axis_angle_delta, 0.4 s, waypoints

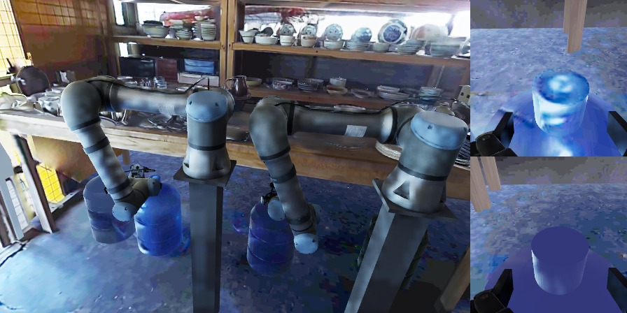R 366 60 -315, 90 0 -44, 0 -100 0, 87. L 342 698 -319, 89 0 -45, 0 -100 0, 88. Camera -714 79 407, 89 16 -43, 20 -98 5

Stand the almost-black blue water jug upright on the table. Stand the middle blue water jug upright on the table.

right position: 3.1 0.0 -0.6; rotation: -0.55 -0.82 0.11 0.2; gripper: 4.8
left position: 3.1 -0.1 -0.6; rotation: -0.11 -0.99 0.01 0.6; gripper: 4.8
